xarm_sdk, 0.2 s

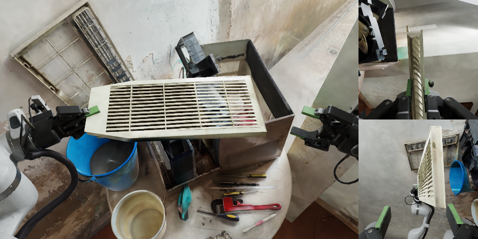R 354 -268 578, 52 86 2, 1 2 -100, 91. L 429 273 587, 44 -89 -7, 0 -8 100, 21. Camera 0 3 1140, 57 5 -82, -4 -100 -9
right.set_servo_cartesian([354.3, -268.3, 578.0, -88.7, 0.0, -31.0])
right.set_gripper_position(850)
left.set_servo_cartesian([429.0, 272.9, 586.6, 94.1, -2.2, 26.1])
left.set_gripper_position(193)

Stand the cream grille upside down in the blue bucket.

right.set_servo_cartesian([355.3, -270.1, 569.5, -90.0, 0.3, -31.0])
right.set_gripper_position(847)
left.set_servo_cartesian([388.7, 314.8, 650.5, 102.7, -6.0, 38.0])
left.set_gripper_position(0)
